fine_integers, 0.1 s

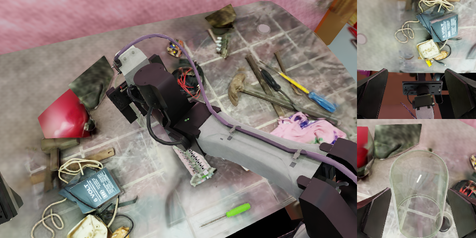R 480 -19 167, 88 25 -41, 33 -94 13, 87. L 272 272 306, 45 -2 -89, 1 -100 2, 87. Camera 124 14 725, 39 -16 -91, -37 -93 0
47959,-1891,16725,-25254,-5388,-16591,8657,27184,27233,30559,30366,175,7162,8700

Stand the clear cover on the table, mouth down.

48672,-906,20410,-21910,-4606,-19139,7486,27173,27229,30562,30365,180,7160,8700
